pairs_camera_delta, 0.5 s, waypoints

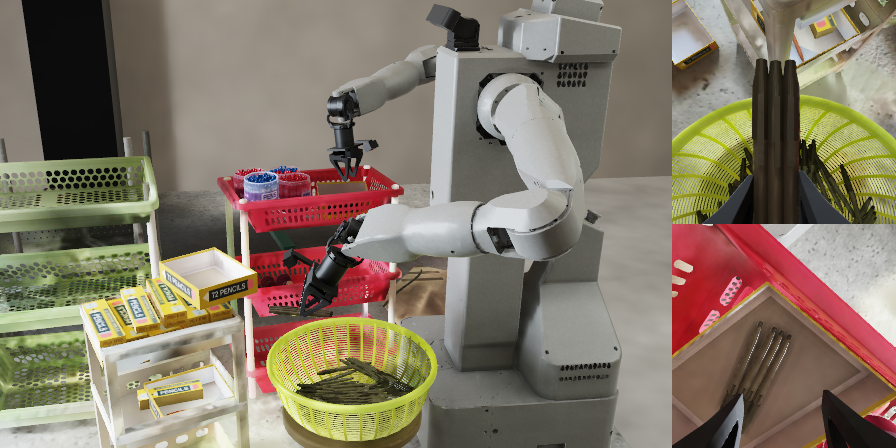R 39 -147 2178, 13 96 25, -55 28 -79, 48. L -70 188 1609, -53 78 33, 4 -37 93, 26. Camera 1286, 0 -94 -34

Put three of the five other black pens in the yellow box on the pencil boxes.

R: position x=+0 y=+0 z=+0 grip=+1 | L: position x=-113 y=-109 z=+0 rotation rx=+1.7 ry=+4.6 rz=+6.4 grip=-4
